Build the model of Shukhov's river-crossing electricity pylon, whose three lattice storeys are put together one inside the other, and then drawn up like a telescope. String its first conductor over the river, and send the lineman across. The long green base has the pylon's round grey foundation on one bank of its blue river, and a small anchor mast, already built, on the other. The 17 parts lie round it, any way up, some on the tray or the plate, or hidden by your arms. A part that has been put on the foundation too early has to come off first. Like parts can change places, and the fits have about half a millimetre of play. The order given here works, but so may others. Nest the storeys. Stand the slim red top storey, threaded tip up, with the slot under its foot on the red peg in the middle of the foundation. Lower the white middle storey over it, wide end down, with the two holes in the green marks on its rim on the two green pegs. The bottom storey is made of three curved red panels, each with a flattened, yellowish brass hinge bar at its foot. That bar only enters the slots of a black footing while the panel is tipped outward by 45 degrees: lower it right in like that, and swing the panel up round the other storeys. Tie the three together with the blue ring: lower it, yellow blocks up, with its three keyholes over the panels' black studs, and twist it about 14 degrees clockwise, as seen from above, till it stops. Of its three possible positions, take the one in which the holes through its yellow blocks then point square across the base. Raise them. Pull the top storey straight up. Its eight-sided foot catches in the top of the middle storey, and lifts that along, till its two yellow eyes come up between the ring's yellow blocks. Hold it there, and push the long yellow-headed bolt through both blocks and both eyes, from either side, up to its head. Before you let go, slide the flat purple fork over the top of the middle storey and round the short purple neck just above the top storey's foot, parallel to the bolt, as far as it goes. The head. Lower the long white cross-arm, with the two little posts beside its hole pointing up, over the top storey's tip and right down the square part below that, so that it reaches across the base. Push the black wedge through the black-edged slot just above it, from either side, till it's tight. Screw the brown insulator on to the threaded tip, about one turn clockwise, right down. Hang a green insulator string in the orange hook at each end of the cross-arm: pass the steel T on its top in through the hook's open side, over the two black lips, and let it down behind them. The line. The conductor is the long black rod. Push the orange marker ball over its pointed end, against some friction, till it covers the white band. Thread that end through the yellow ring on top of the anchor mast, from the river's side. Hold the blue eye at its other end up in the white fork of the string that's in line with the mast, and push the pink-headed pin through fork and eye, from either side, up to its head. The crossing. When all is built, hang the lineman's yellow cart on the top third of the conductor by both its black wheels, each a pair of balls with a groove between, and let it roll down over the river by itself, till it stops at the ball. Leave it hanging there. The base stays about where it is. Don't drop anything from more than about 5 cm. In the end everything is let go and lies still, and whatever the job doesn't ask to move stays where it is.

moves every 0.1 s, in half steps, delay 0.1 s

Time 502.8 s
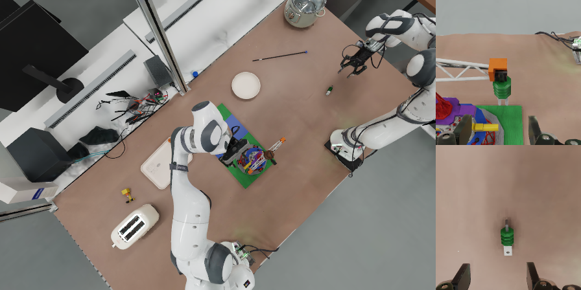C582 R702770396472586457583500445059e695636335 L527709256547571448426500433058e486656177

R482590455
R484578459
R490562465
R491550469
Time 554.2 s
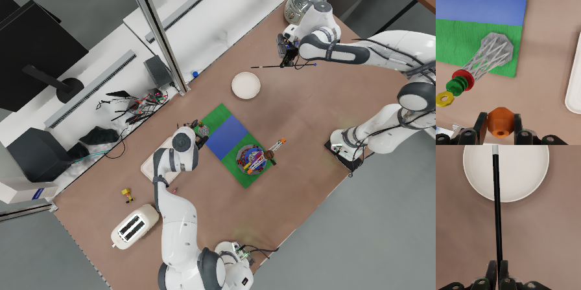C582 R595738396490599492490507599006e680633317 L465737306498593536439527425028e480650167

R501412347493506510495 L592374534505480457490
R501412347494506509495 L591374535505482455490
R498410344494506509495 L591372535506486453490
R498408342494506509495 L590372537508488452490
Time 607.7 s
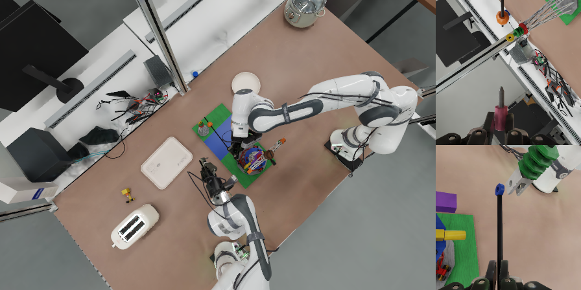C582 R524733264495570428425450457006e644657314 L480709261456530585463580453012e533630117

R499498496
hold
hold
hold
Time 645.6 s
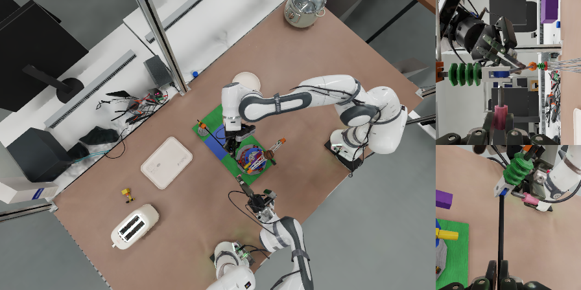C582 R520727266505563422430446453006e636671317 L524720239441500581500600500012e544636103

L516502512
L516504512
L513504510
L510506507
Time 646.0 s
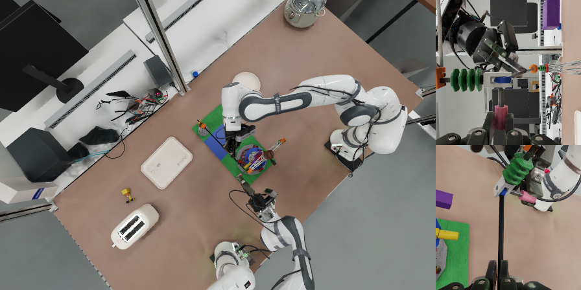C582 R520727266505563422430446453006e636671317 L525719240442499581500600501012e545636104

L510504507
L509506506
L509506506
L507506504
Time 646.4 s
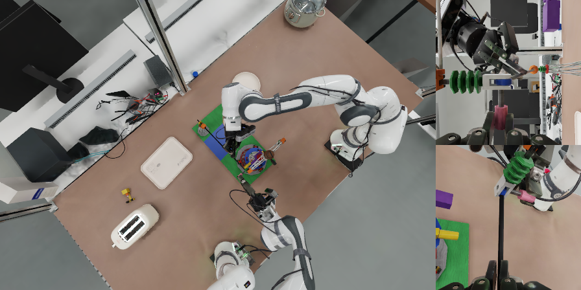C582 R520727266505563423430447452006e636671317 L526719241442499581500600501012e545636104

L504506504
L503506503
L503506503
L501504501
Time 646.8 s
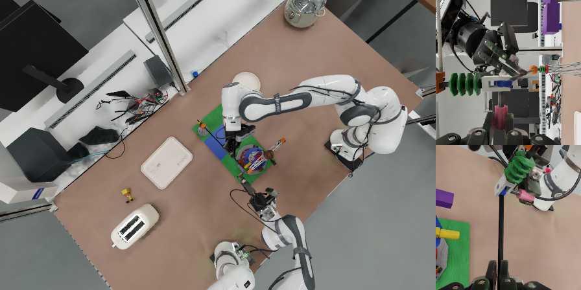C582 R520727266505563423430447452006e636671317 L526720241441500581501600501012e544635106

hold
hold
L497498497
L497498497
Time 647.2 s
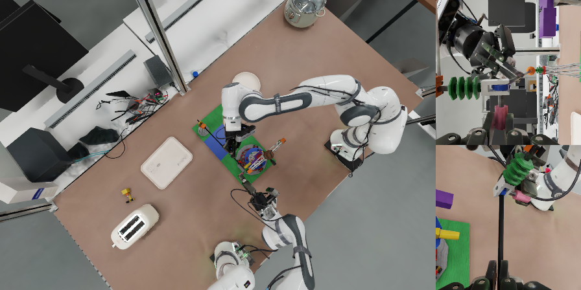C582 R520727266505563423430447452006e636671317 L527720242441501581501600500012e543634107

L497498497
L497498497
L497498497
L497498497
L497498497
L497498497
L497498497
L497498497
L499496499
L499496499
L499496499
L499496499
L501496501
L504494504
L507494504
L510494507
L513494510
L514494511
L516494515
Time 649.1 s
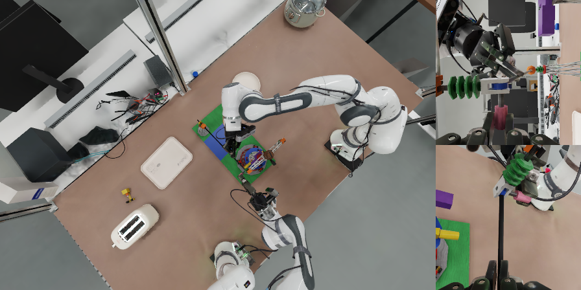C582 R520727266505563423430447452006e636671317 L527720241441500581500600500012e543634108

L517496517
L517496517
L519496518
L516498515
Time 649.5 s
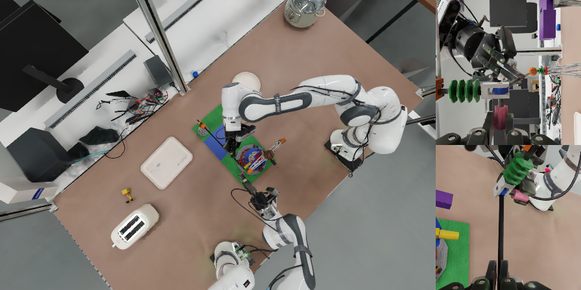C582 R520727266505563423430447452006e636671317 L528720242441499581499600500012e544635108

L514498514
L513498513
L511498511
L511498511
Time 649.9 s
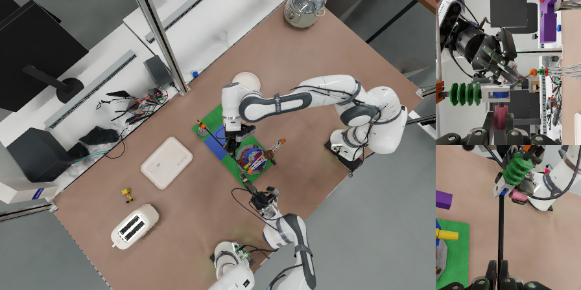C582 R520727266505563422430447453006e636671317 L528720243441499581499600501012e544635108

L510500510
L509500508
R501504501 L506502506
R501504501 L504502504
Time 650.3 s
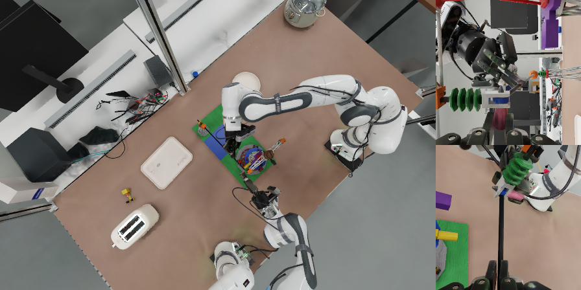C582 R520727266504563422430447453006e636670317 L529719244442499581500600501012e544634109

R501504501
hold
hold
hold
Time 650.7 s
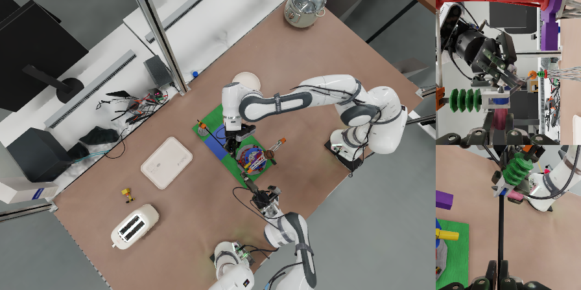C582 R520727266504563422430446453006e636670317 L530720244441500581500600500012e543634111

hold
hold
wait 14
R500498500500500500534 L499500499500500500524
R501494501500500500534 L500500500500500500524
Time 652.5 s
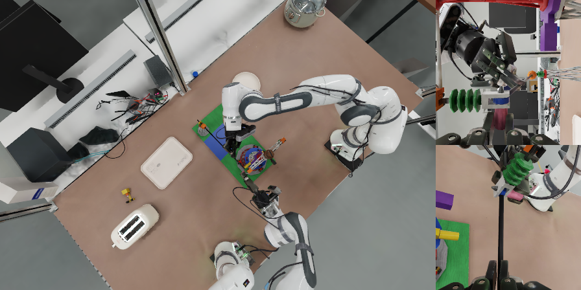C582 R520727266505563422430447453006e636670317 L530720244441500581500600500012e543634111

R501494501500500500534 L499500499500500500524
R500494506500502500521 L497502497500500500515
R499482521500502500509 L505504480
R499472535 L516504466
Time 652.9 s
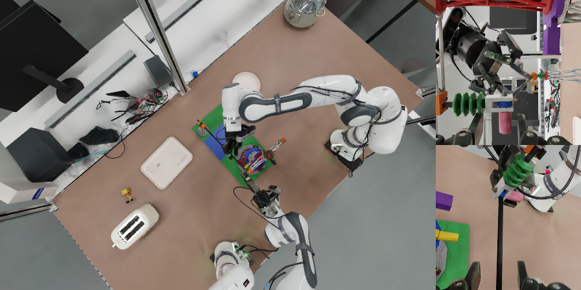C582 R520727265505563422430446452039e636670317 L531719244441500581501600500036e543634110

R498460548 L528504449
R498454559 L533502437
R498446571 L528498419503494497500
R495442576 L523494405506488491500
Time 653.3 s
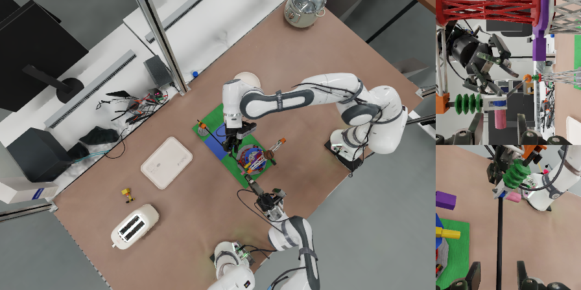C582 R520722270504563422431446453039e637669318 L537721239442503581503600498036e542634106

R496436593503506503500 L482494404508472469531
R495432606506510506500 L448494410511458449531
R499432613510514507500 L411498425513446432531
R506430617513516510500 L396504435514440425519
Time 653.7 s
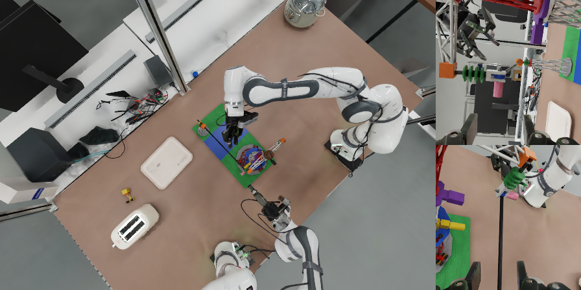C582 R519714282498564423431443455039e639668321 L535720226431514571523597504059e539635097

R513432613514516511500 L387514444517436422507
R516440607516516512500 L386520448519434421500
R517454589514514511500 L383524451520430425500
R517466572511512508500 L382528455522428426500
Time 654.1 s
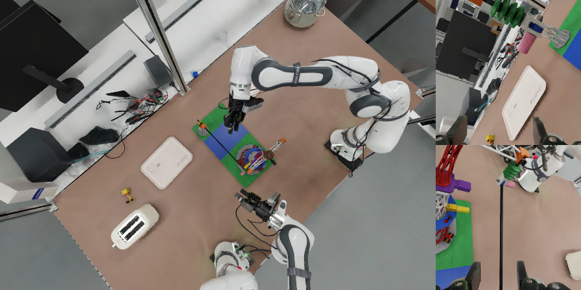C582 R519703297488568428432441456039e644661324 L520721221421539548555580524067e534635092

R515482548507508504500 L381532459522424432500
R510492530504506501500 L381534465520422433500
R506498517 L377536472520418436500
R504500513 L374536481519414437500
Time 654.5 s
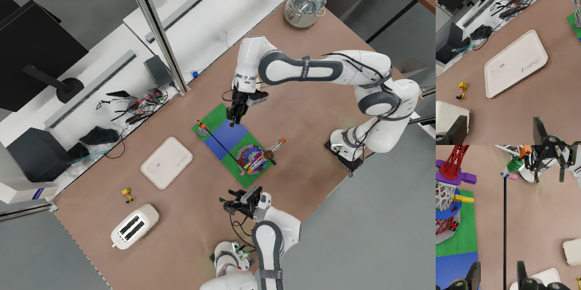C582 R520701301484570430432441456039e648657325 L505722218424559528564558551067e532634092

R504498513e507500513 L373538488519410440500
R504494513e506500514 L374544495518408445500
R504492513 L374554503516406446500
R503494511 L374564512513404446500
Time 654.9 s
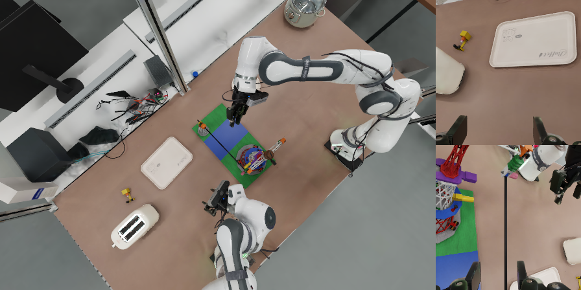C582 R520701302483570430432440457039e649657326 L482722216438579505544529585067e530632100

R502498507 L370572519511402449500
L365576525509402450500
R500502497 L360580526509400453500
R499502496 L358582526508398455500
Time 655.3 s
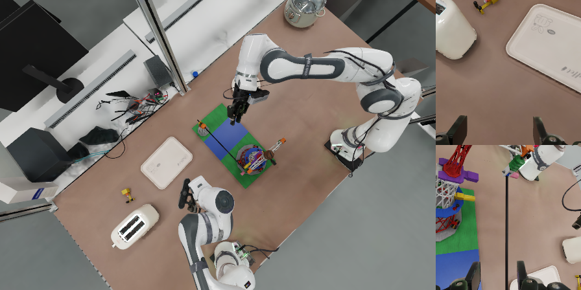C582 R521701303483570431432441456039e649656326 L459726219458591492505511599067e521628115

L356584525506398459500
L356584522504400462500
L359586519502402466500
L360588518502404469500
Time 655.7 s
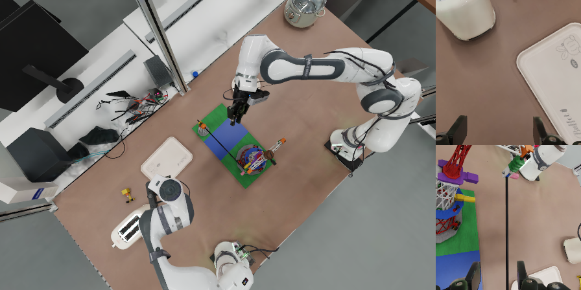C582 R521701302484570431431441457039e649656326 L434732222479597487460504591067e505629131

L362592513502404472500
L362594511501406473500
L363596506501408476500
L364600502501410476500
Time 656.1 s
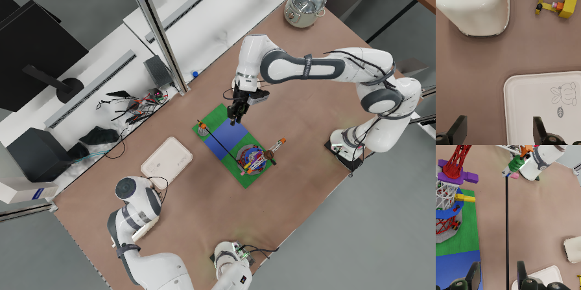C582 R521701303484570431431441457039e649656326 L412738224491599488427502568067e489633141

L366604498503410480500
L366606492501410482500
L368610486501412484500
L368612484501412487500e396604561
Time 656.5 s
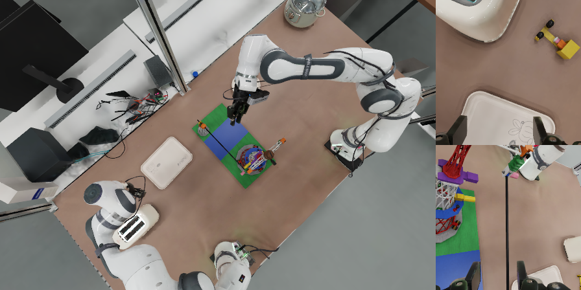C582 R521701303484570431431441457039e649656326 L385747222500600494403501526067e472644149

L371618478501414490500e405606555
Re500506511 L372622474503414494500
Re500506511 L385622475501420499500
L399620477503426500500
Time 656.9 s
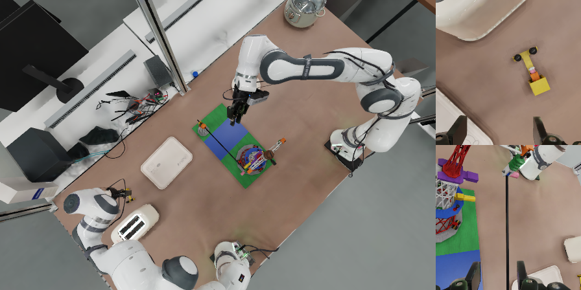C582 R520701302484570431432441457039e649657327 L362756217500600499401499484067e460654153

L425610480501440499500
R501500504 L445600482500450497500
L476582490498466493500
L499570499497480492500
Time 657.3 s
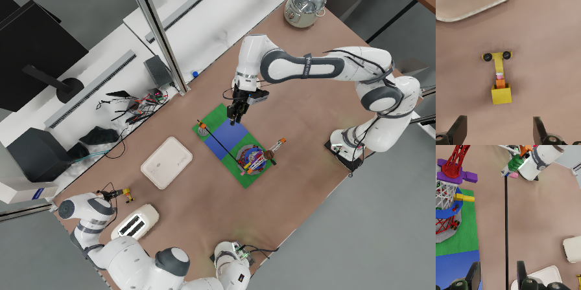C582 R520701303483570430431441457039e650657328 L349764213495600501409496459067e454662155

L514562503496488490500
L520558503496492490500
L523558500496492490500
L524560501494494489500
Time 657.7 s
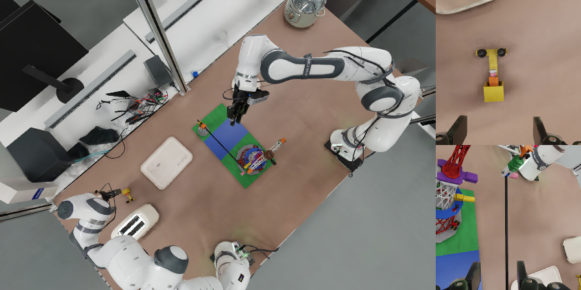C582 R520701303483570431432441457039e650657328 L348764213495600502410496456067e453664156

L523556500496496490500
L517540500496498493500
L508518500
hold
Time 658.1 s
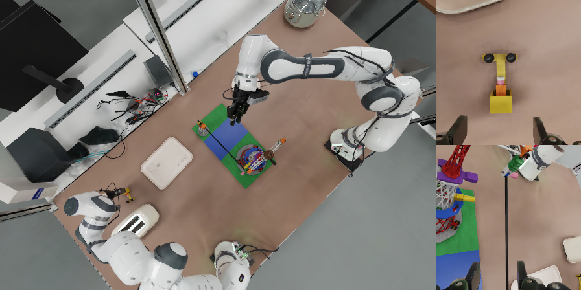C582 R520701303483570431432441457039e650657328 L351773214499600500411499455067e452666157

L500488497
L501486496
L501492496
L504496496
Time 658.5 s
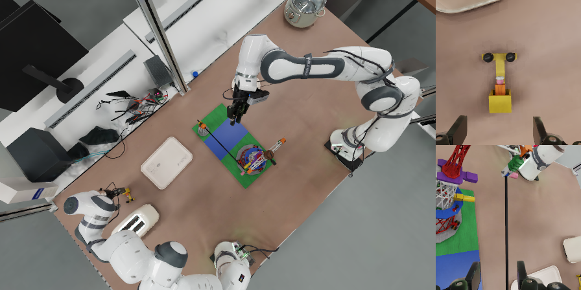C582 R520701303483570431432441457039e650657328 L350772214499600500411499455067e452667157

L506498497
L506498497
L506498497
L506498497
L506498497
L506498497
L506498497
L506500497
L506500497
hold
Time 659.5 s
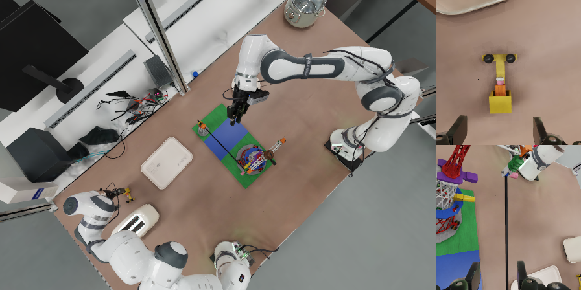C582 R520701303483570431432441457039e650657328 L351771213499600499411499455067e452667157

hold
hold
L497502503
L497502503
